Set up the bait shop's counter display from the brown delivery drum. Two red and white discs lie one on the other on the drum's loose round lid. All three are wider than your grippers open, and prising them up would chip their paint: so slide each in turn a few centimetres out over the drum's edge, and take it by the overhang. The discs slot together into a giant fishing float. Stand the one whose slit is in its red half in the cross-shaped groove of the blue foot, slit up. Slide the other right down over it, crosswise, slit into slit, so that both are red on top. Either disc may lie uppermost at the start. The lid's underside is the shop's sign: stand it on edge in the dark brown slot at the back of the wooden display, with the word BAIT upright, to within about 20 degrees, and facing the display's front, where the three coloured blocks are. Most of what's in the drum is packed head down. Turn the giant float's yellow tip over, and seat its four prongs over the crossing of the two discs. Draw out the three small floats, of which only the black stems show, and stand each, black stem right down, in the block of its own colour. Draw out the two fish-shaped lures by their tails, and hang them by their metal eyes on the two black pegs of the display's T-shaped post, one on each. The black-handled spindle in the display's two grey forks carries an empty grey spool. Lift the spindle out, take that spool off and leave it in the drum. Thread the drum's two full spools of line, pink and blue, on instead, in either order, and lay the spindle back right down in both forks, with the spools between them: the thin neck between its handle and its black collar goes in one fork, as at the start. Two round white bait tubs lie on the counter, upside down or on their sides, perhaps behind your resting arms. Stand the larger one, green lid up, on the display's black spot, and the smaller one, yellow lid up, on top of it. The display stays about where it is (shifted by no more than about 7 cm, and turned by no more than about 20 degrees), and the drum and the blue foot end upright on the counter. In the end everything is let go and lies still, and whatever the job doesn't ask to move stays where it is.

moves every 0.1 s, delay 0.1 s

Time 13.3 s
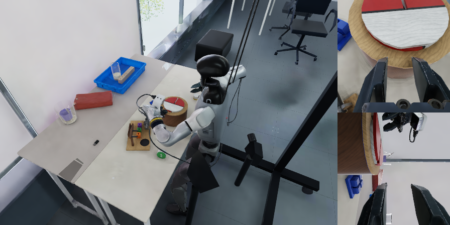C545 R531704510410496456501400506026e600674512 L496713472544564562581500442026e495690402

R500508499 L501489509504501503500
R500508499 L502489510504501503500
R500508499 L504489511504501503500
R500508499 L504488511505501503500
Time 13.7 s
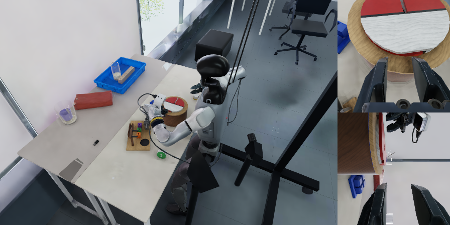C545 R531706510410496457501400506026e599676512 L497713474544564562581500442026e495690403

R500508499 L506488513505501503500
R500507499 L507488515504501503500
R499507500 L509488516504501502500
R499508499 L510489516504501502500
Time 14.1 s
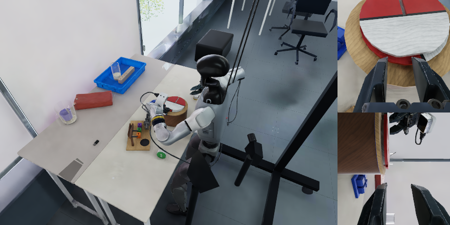C545 R531708510410496457501400506026e599677512 L501713478544564563581501442026e495691405

R500508499 L509489515504501502500
R500507499 L507489513504501502500
R500505499 L505489511504501502500
R500503499 L503489509504501502500
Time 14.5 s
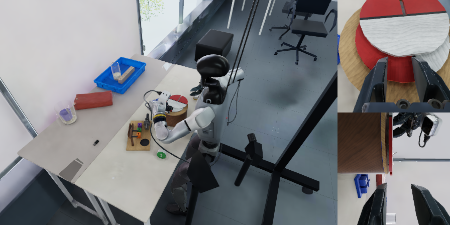C545 R531710510410496457501400506026e598678512 L503713481544564563581501442026e494692407

R500503499 L503489509504501503500
R500504499 L503489509504501503500
R499504499 L505489510504501502500
R500504499 L504489510504501502500
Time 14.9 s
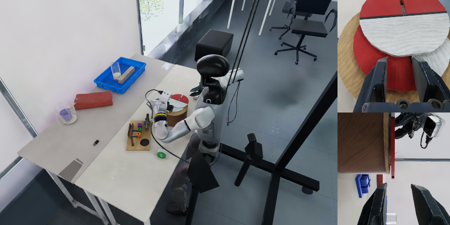C545 R531711510410496457501400506026e598679512 L505713483544564563581501442026e494692409

R500503499 L502489508504501502500
R500502499 L500489506504501502500
L499489505504501502500
L499489505504501502500
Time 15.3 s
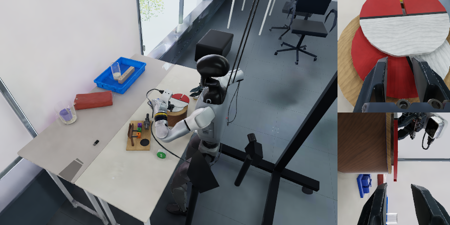C545 R531711510410497457501400506026e598680512 L506713483544564563581501442026e494692410

L499489505504501502500
L499489505504501502500
L499491503503501502500
L499493502
L499496501
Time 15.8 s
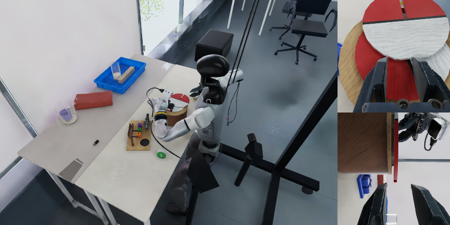C545 R531711510410497456501400506026e598680513 L506711484543564564581503441026e494691410

L499497501
L499497501
L499497501
L499497501
R495501498 L498494499
R491502495 L496491497
R487502493 L495486494
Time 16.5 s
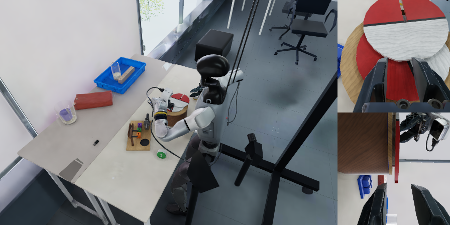C545 R529712509411498455500400504026e597681513 L505710484543564564581504441026e493690409

R486501493 L494483492
R486500494 L494481492
R488500494 L494482492
R490499495 L495484494
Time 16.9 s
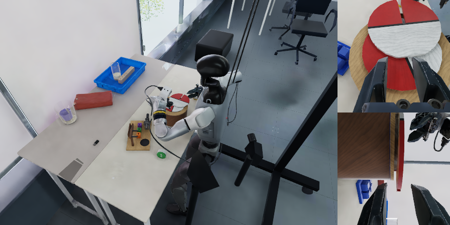C545 R525712507411498455500400504026e596683513 L503705481543564564581504441026e493688408

R494499497 L496490496
R495499498 L497491497
R495499498 L496491496
R494498497 L496490496
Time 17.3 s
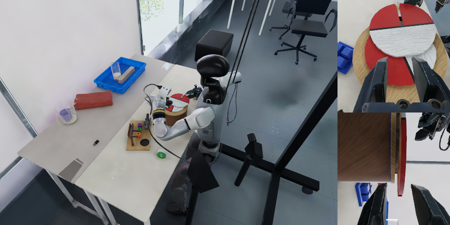C545 R523713506410498455500400505026e596684513 L502702480543563564581504441026e492686407

R494498497 L496490496
R494498497 L496491497
R495498497 L496492497
R496498498 L497494498
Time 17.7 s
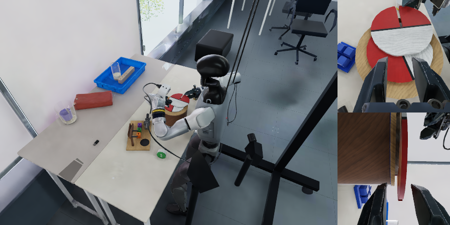C545 R521713505410498456500400505026e596685513 L502699479544563564580504441026e492685407

R498498499 L497496499
R499498500 L497497500
R499498500 L497498500
L497498500
L497498500
R499498500 L497498500
L497498500
L497498500
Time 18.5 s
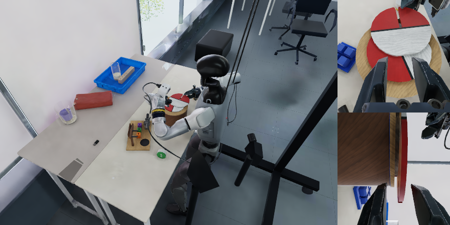C545 R521712505410498456500400505026e595685513 L502699478544563564580504441026e492684407

L497498500
R499500500500500500474 L497498500
R500500500500500500474 L498499500
R500500500500500500488
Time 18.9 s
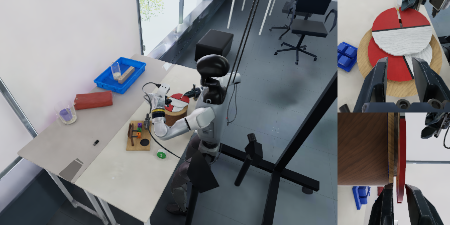C545 R520712505410496456501400506005e595685513 L501699478543563564581504441026e492684406

hold
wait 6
R500491500 L498489496503497501500
R500480500 L496479492505495503500
R492470496505497502496 L496471488507494504500
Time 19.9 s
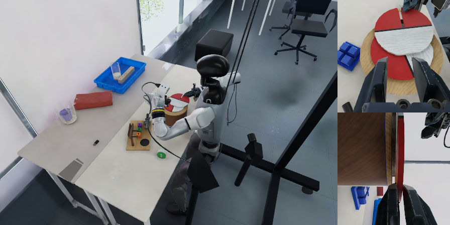C545 R521710504410500456498400504005e595683514 L499694477538562568583509445026e492683404

R482464492509494507496 L498471488507494504500
R474470488514491509496 L494473486507494504500
R472478487517490510496 L490476485506494503500
R472483487518490509496 L484482482506494503500
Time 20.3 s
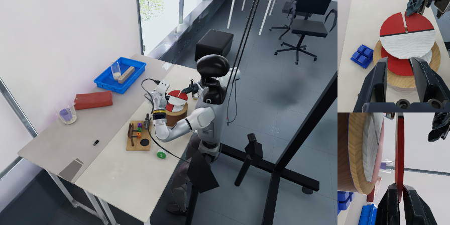C545 R513700501415500447506401490005e592680517 L496685472530559575586517452026e493680399

R475488487518490508496 L481487481506494503500
R477488487519490508496 L477494481505494502500
R479488487519490508496 L474498483504494502500
R480488488519490507496 L471503484503493501500
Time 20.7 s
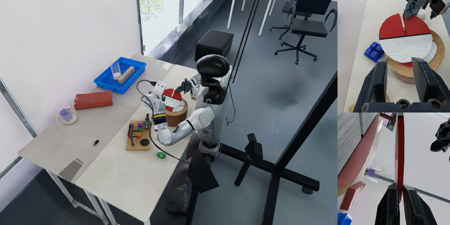C545 R504694494423506436520408467005e582680522 L488682465522554581589523460026e496680393

R481488489518490507496 L470506485503493501500
R482488490518490507496 L470507488503493500500
R484490491519490506496 L469506489503492500500
R485490492520490506496 L473503494503490499500
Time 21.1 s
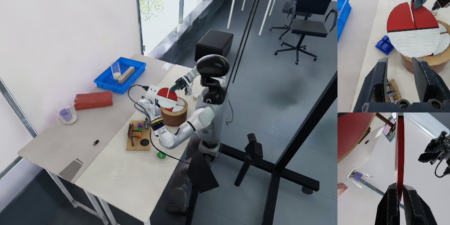C545 R497689489432514428534420451005e573679525 L478683461515551585592525469026e498681391

R485490493520490506496 L477500498503489498500
R485490493519490506496 L486500501502493499500
R486491493519490506496 L493501500500496499500
R487493495519490505496 L498501500
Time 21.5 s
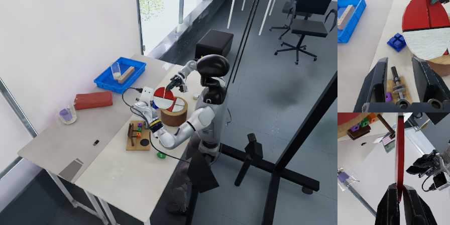C545 R492684484441526424548436440005e563677527 L473683461509549587594524477026e498682391

R487492495519490506496
R487492496519490506496
R487492496519490506496
R487493497519490506496
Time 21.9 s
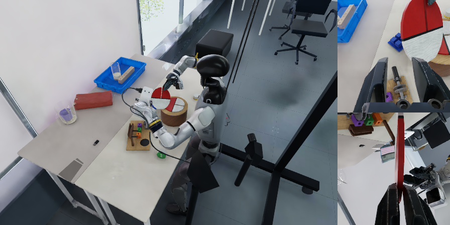C545 R489682481448538423560452436005e554675526 L473683461509549587594524477026e498682391

R487493497519489506496
R487494498519489507496
R487495498519489507496
R487497498519489507496
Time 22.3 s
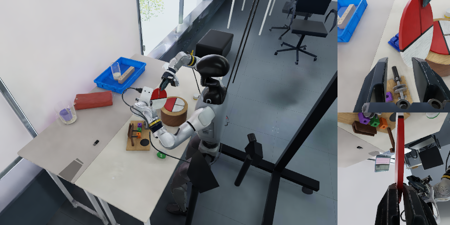C545 R485681477458553426574473438005e544669524 L473683461508549587594524477026e498682391

R487497497519488507496
R487498498518487507496e488475491
R487498498518487508496e493468490
R488501499518487507496
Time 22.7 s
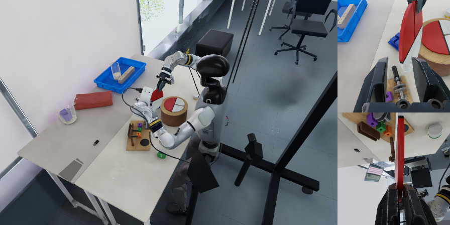C545 R482681474465565432585491448005e539662520 L473683461509549587594524477026e498682391

R488506498517486506496
R488507499516486506496
R489507499514487505496
R491505500512490505496
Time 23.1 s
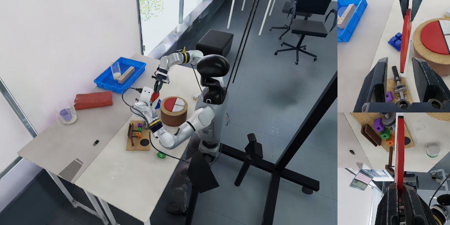C545 R480685473472574438592502461005e537654517 L473683461508549587594524477026e498681391

R491502500510492505496 Le501496497
R492500501509492505496 Le501496497
R491499500509492506496
R491498500509492506496 L501498501
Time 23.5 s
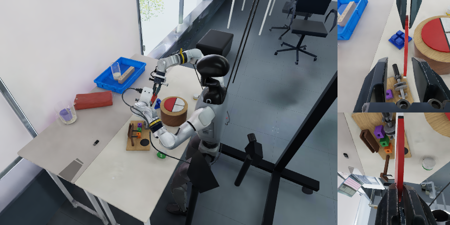C545 R479689472477580444596508472005e534650513 L473684461508550586594524477026e498681391

R492496500506495505496 L500498501
R494493502504497504496
R495491502502499504496
R495490501502499504496
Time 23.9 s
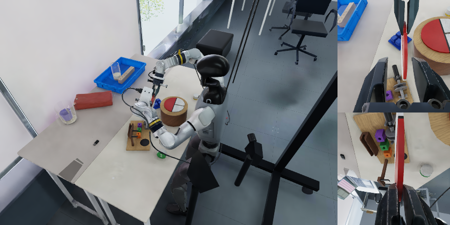C545 R479691472479581446596509475005e533649511 L473684461508550586594524477026e498681391

R495489500501499504496
R495489500501500504496
R495489501501500504496
R496489501502500504496
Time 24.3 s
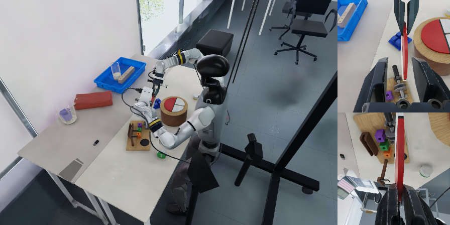C545 R479691472479581446597509475005e533649511 L473684461508550586594524477026e498681391

R496489501502500504496
R496489501501500504496
R495489501501500504496
R495489501501500504496
R495489500501499504496
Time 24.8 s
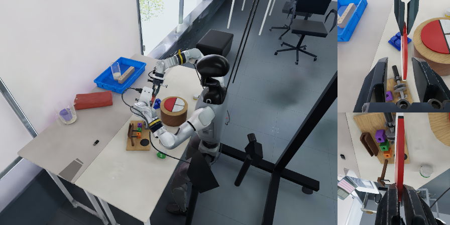C545 R479691472478581446596509475005e533649511 L473684461508550586594524477026e498681391

R495489500501499504496
R495489500501499504496
R496490500501500504496
R496490500501500504496
R496491500501500503496
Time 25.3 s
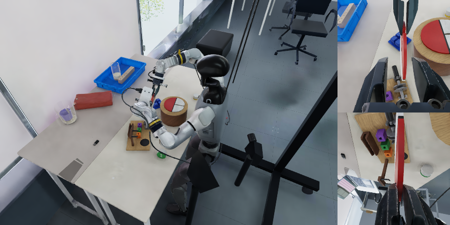C545 R479690472478581446596510475005e533649511 L473684461508550586594524477026e498681391

R497491501501500503496
R497491501501500503496
R497492500501499503496
R497492500
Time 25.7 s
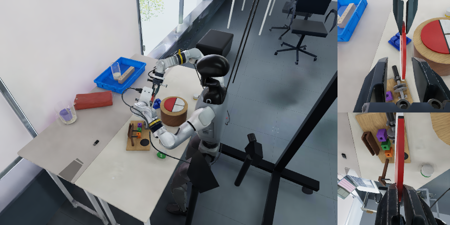C545 R478690472478581446596510475005e533649511 L473684461508550586594524477026e498681391

R497492500
R497492500
R497492500
R497492500
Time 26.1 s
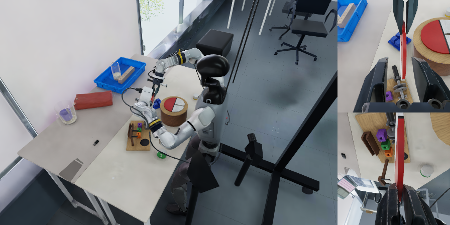C545 R478689472478581446596511476005e533648511 L473684461508550586594524477026e498681391

R497494500
R498496500
R499498500
hold
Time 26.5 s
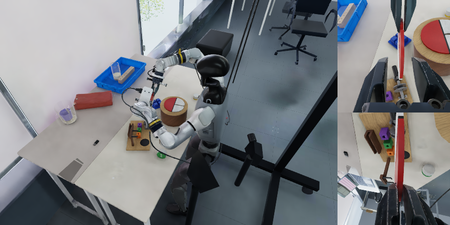C545 R478688472476581446596512476005e533648511 L473684461508550586594524477026e498681391

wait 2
L502504503499500498500
L503509507498499496500
L503512512498499496500
L504513515
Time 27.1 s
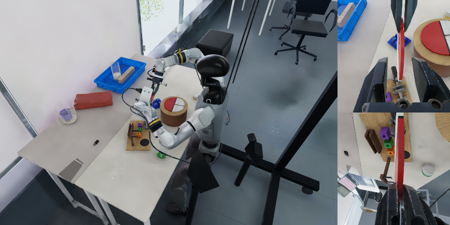C545 R478688472476581446596513476005e533648511 L473686464509550586595520478026e497682392

L503508510
L502508509
L501508509
L501508511
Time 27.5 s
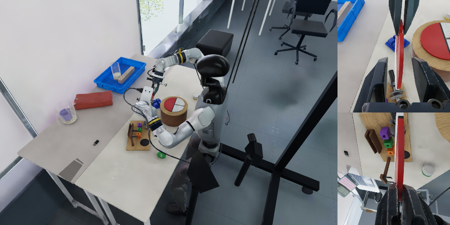C545 R478688472476581446596513476005e533648511 L474688468510549586595520477026e497683394

L500506506
L500506505
L501506506
L501506507
